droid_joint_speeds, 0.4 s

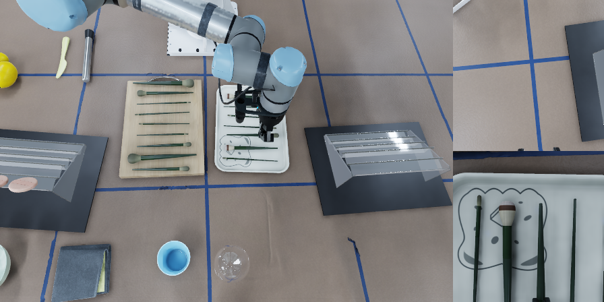R joints 24 -15 47 -80 106 165, 451 163 34, 0 0 -100, -100 5 0, 8. L joints -88 -88 -95 -92 -136 1, 488 806 217, 1 0 -100, -9 -100 0, 32. Camera 847 -13 808, -40 8 -91, 6 100 6

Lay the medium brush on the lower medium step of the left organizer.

[0.00, 0.00, 0.01, -0.01, 0.00, 0.00, 1.00, 0.00, 0.00, 0.00, 0.00, 0.00, 0.00, 0.64]
